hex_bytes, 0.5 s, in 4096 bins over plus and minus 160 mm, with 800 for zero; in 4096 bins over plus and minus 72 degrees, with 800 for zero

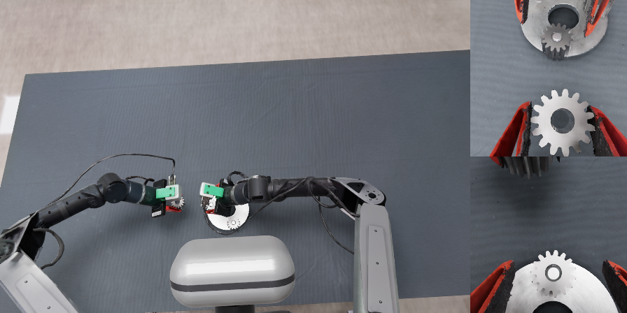R -91 1128 324, -63 77 11, 16 0 99, 62. L -198 1112 316, 64 77 3, 4 0 -100, 42. Camera 1193, -2 92 39, 100 2 0

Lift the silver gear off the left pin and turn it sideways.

7F87FC7FD8008008005CD7FD800805800800800BAF
